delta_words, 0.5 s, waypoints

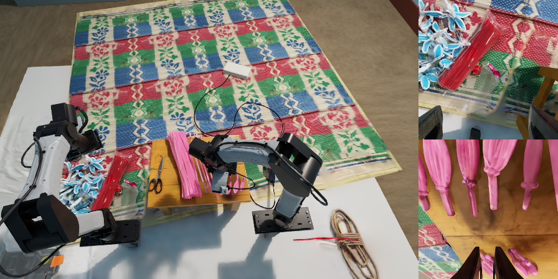R 53 869 378, 20 95 24, -97 17 16, 13. L -445 760 412, -15 94 32, 89 -1 45, 68. Camera 1186, -1 86 51, 100 1 0

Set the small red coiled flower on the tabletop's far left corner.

R right 10 up 40 away 1 tipnear 3 cw 12 tipleft 5 close 1 L left 11 down 65 away 2 ccw 13 close 1
